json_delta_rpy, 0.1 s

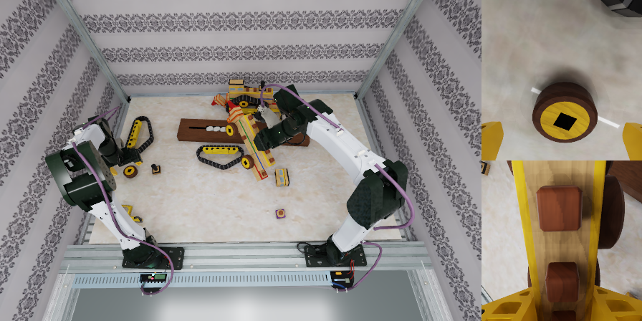R 330 -62 195, 14 55 -82, 58 -72 -38, 31. L 329 462 42, 0 0 -100, 45 -89 0, 84. Camera -102 2 848, 49 1 -87, -1 -100 -1

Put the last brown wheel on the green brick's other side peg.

{"right": {"grip": 0.00}, "left": {"position": {"x": -0.3, "y": -0.2, "z": -4.5}}}
